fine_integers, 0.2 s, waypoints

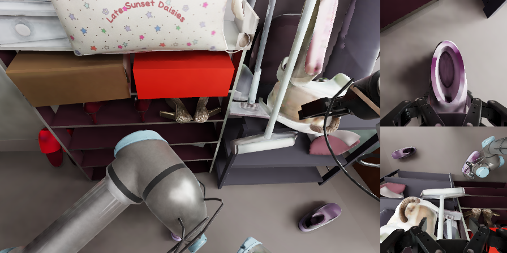R 379 -357 797, 49 1 -87, -3 100 -1, 87. L 407 -81 57, 2 -1 -100, -49 -87 0, 72. Camera 87 0 1134, 62 -11 -77, -10 -99 6
37913,-35696,79732,-427,26279,23,8703,40736,-8138,5673,30362,-7965,309,7206

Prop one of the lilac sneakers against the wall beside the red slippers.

37913,-35696,79734,-428,26279,22,8707,40736,-8138,5673,30362,-7965,309,3139
